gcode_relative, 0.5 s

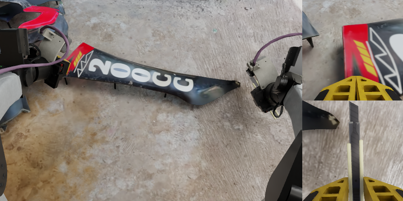R 376 -377 78, 40 -11 -91, 36 -89 27, 15. L 472 169 83, 57 -47 -68, -59 -81 6, 0. Camera 4 11 856, 42 -9 -91, -4 -100 8

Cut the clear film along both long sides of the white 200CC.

T1 G91 G1 X38.0 Y52.9 Z10.0 A-12.7 B-3.0 C15.5 S0.0
T2 G91 G1 X-0.1 Y0.6 Z0.0
